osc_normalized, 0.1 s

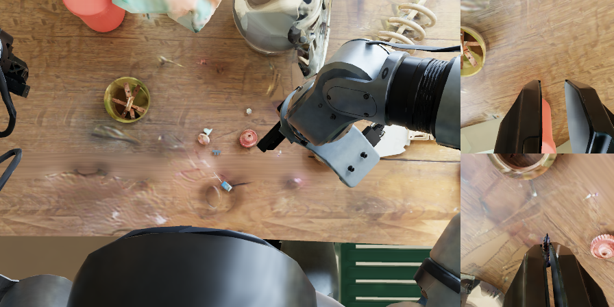R 210 -82 67, 3 -1 -100, -74 67 -3, 2. L 244 250 142, -1 0 -100, 31 95 0, 14. Camera 141 -4 705, 4 1 -100, 5 -100 -1

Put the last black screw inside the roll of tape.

[-0.003, 0.000, -0.003, 0.001, 0.006, -0.085, 1.00, 0.000, 0.000, 0.000, 0.000, 0.000, 0.000, 0.65]
